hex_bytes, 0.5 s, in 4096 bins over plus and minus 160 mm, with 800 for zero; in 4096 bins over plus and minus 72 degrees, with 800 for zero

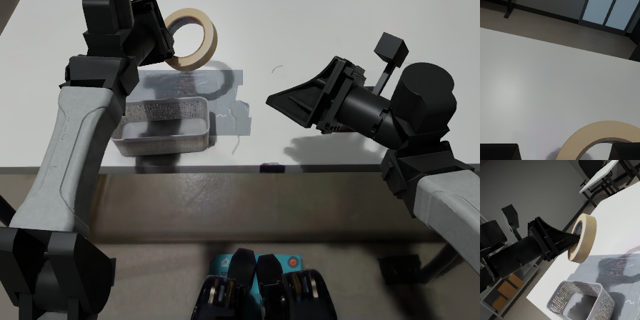R 51 443 418, -79 -1 61, 44 69 58, 48. L -148 473 604, 14 29 95, 96 -26 -7, 21. Camera 611, -2 81 58, 100 2 0

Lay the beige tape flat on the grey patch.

79775D7E17446555655B350868E9748817A68A4C63
